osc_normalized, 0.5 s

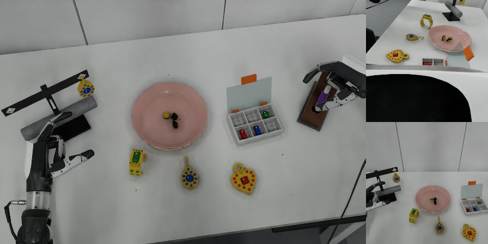R 495 -320 172, -10 90 -41, 99 14 7, 60, tips -62 112 176, -56 194 166, -41 122 106, -58 127 97, -85 124 93. L 463 231 176, 36 -93 11, 90 37 21, 88, tips -4 97 189, -5 208 179, 5 124 115, 23 129 113, 45 130 116. Camera -3 63 1093, 45 -7 -89, -14 -99 0

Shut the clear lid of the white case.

[0.220, 0.343, -0.072, -0.240, 0.008, 0.218, -0.51, -0.003, -0.018, 0.001, -0.001, 0.017, -0.002, 0.000, 0.000, 0.000, 0.000, 0.000, 0.000, 0.000, 0.000, 0.000, 0.000, 0.000, 0.000, 0.000, 0.000, 0.000, -0.88, 0.000, 0.000, 0.000, 0.000, 0.000, 0.000, 0.000, 0.000, 0.000, 0.000, 0.000, 0.000, 0.000, 0.000, 0.000]
